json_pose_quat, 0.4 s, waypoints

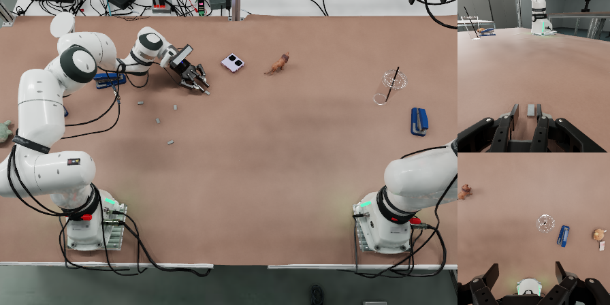R 504 -555 491, -11 -2 -99, 1 -100 2, 89. L 543 147 20, -55 -74 -39, -80 60 0, 32. Camera -286 19 1137, 42 1 -91, 1 -100 -1
{"right": {"position": [0.504, -0.555, 0.491], "rotation": [0.012, 0.998, 0.004, -0.057], "gripper": 0.089}, "left": {"position": [0.543, 0.147, 0.020], "rotation": [0.491, 0.374, -0.746, 0.249], "gripper": 0.032}}

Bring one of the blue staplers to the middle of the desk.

{"left": {"position": [0.548, 0.162, 0.068], "rotation": [0.461, 0.393, -0.761, 0.233]}}
